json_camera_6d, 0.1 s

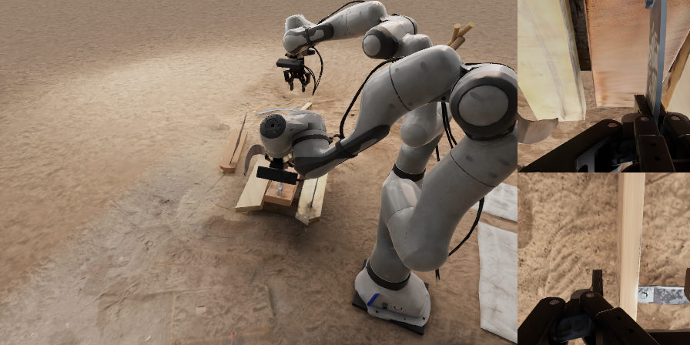R 199 -422 1577, 12 79 60, -82 -27 51, 62. L 97 -26 1110, 18 27 95, -95 -19 23, 4. Camera 943, -1 -75 -66
{"right": {"position": [0.199, -0.422, 1.577], "rotation": [-0.565, 0.551, -0.614, -0.817, -0.269, 0.510], "gripper": 0.062}, "left": {"position": [0.097, -0.026, 1.110], "rotation": [-0.246, 0.943, -0.224, -0.953, -0.194, 0.233], "gripper": 0.004}}

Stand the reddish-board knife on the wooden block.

{"right": {"position": [0.199, -0.422, 1.577], "rotation": [-0.566, 0.550, -0.615, -0.816, -0.270, 0.511], "gripper": 0.062}, "left": {"position": [0.096, -0.015, 1.110], "rotation": [-0.236, 0.959, -0.156, -0.953, -0.197, 0.232], "gripper": 0.000}}
